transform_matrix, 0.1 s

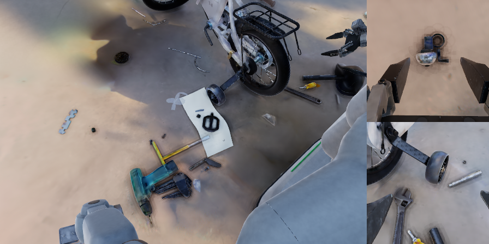R 288 -451 218, 73 31 -61, 38 -92 -2, 101. L 299 676 79, 10 26 -96, 92 -39 -1, 61. Camera 109 472 956, 35 -29 -89, -65 -76 0
right matrix: 0.571 0.380 0.728 0.288 0.220 -0.925 0.310 -0.451 0.791 -0.017 -0.611 0.218; gripper: 0.101
left matrix: 0.375 0.921 0.102 0.299 0.886 -0.388 0.255 0.676 0.275 -0.005 -0.962 0.079; gripper: 0.061

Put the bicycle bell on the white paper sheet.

left matrix: 0.360 0.928 0.098 0.301 0.892 -0.373 0.257 0.683 0.275 -0.005 -0.961 0.077; gripper: 0.062
